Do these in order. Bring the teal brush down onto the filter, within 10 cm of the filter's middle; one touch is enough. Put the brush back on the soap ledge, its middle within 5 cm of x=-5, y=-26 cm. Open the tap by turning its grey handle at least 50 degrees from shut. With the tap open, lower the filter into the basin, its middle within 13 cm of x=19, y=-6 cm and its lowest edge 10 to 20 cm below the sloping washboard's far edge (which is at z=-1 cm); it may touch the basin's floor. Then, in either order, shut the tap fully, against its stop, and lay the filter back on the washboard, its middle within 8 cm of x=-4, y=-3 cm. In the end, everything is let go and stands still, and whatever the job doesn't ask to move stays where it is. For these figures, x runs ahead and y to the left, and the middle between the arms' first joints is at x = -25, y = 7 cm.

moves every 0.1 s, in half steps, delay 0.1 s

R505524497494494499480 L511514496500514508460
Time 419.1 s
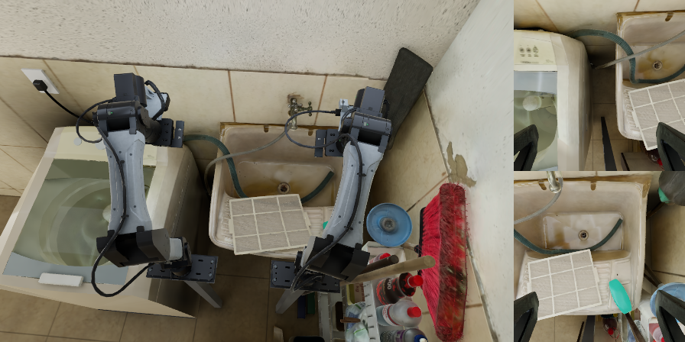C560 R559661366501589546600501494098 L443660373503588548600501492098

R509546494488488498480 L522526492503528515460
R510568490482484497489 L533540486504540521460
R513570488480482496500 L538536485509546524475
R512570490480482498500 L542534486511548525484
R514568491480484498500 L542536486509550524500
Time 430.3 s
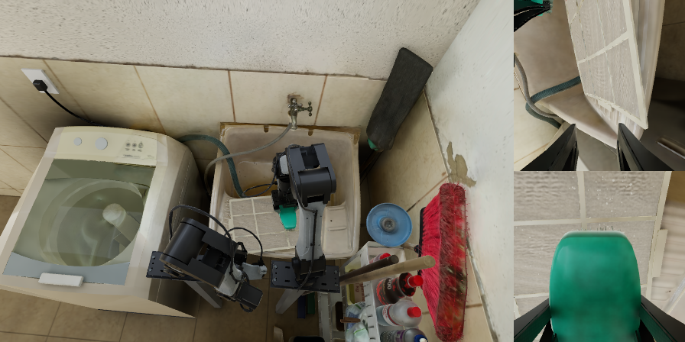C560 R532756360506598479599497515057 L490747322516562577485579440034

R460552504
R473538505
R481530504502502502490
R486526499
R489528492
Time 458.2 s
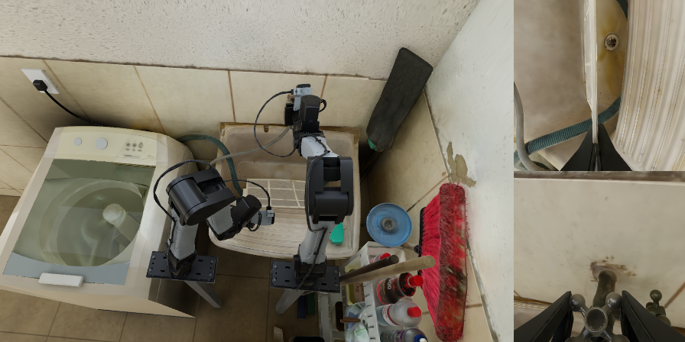C560 R537689434489535593599499512042 L502748362531567567495572431002

R512500502506538501490 L474458466531476488499
R514500503506542501490 L466468444530478492499
R512500502506534499490 L473470462524480491499
R512500502504536499490 L465480469524478492499
R512500500504538499490 L458490463523478496499
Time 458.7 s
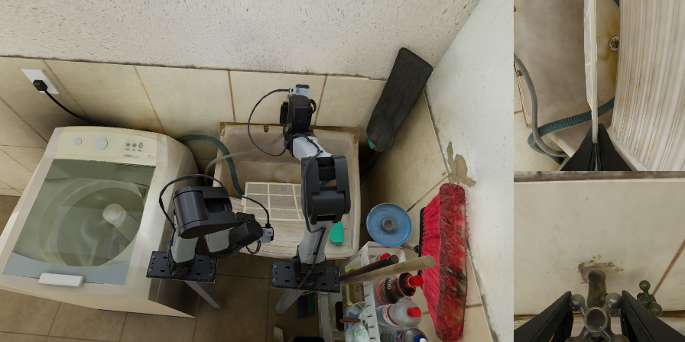C560 R538689434507534594600499492042 L500745350530559575497579439002

R512500500504540499490 L453500448524482503499
R514500501504546499490 L452504446522484504499
R515500499504552499490 L445504457524480503499
R515500499503558496490 L447502467524478503499
R515500499503558496490 L452498476524478501499
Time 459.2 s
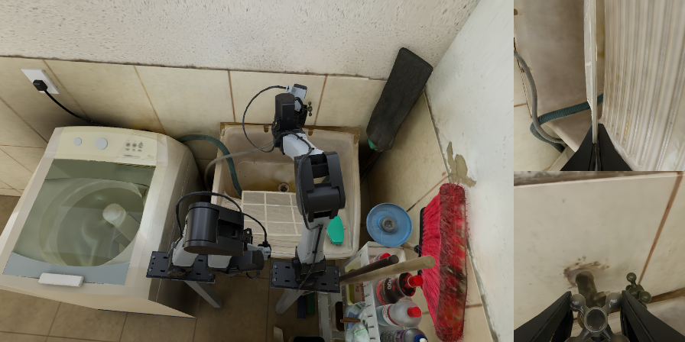C560 R539689433531534589594499467042 L498749337529555578493583444002

R515500497503558496490 L452494486525476499499
R513500496503556496490 L449492490527478499499
R513500496503556494490 L453492493527482499499
R511500496503556494490 L461488492527486499499
R511498496501550494490 L469492494527490497499
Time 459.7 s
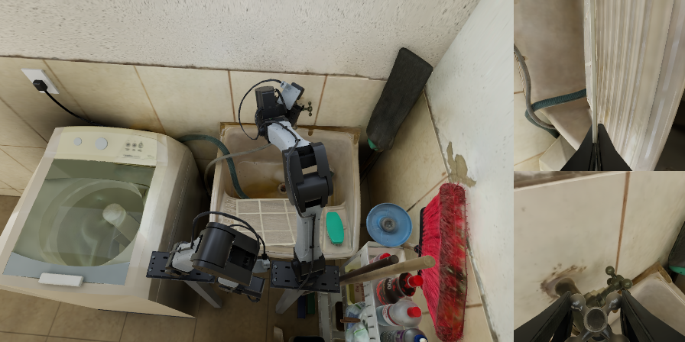C560 R540689433563533570575499434042 L495754329523553582497584446002

R509498496501542496490 L475496493529492498499
R507498497499530496490 L476504499529496500499
R504498499501522496490 L477504504526498501499
R504498499503520494490 L476502508522500502499
R502496498505516493490 L478496510518500502499
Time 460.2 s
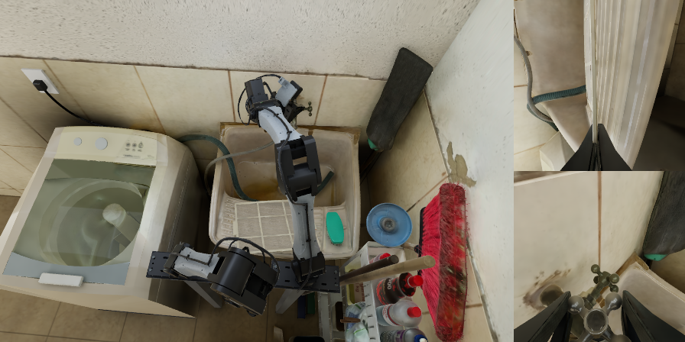C560 R541689432576536554559497419043 L495759324521546587500589453002

R502496500507514493490 L478498510516500503499
R502496500510512492490 L478498508516500503499
R502496500510512492490 L478502508514500503499
R500494500510512490490 L478502506514500503499
R500494500510514490490 L480504506512500502499
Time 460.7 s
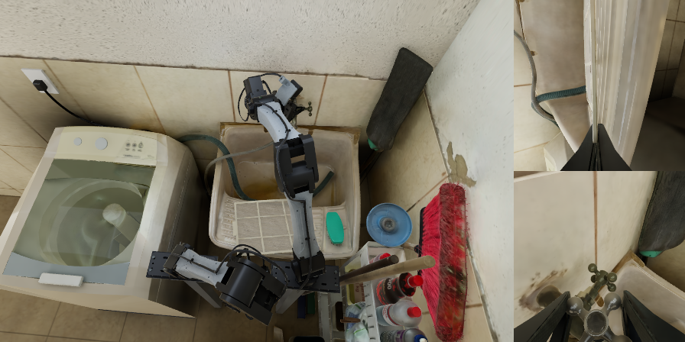C560 R541689432578537550556496417044 L495761324521540589500591459002

R502494500510512490490 L480504506510500502499
R500494500510512490490 L480500506506500501499
R500494500512510490490 L482498507
R500494500512508490490 L485496505
R500494500513508488490 L485498505
